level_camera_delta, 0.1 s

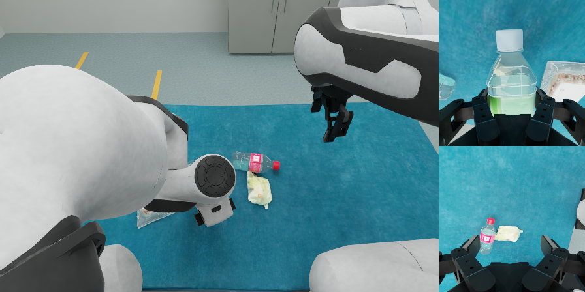R 224 459 438, 0 100 2, 10 2 -100, 85. L -70 667 394, -18 88 45, -90 4 -44, 55. Camera 772, -1 77 63, 100 1 0

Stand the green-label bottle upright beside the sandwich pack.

L501499502500500500461
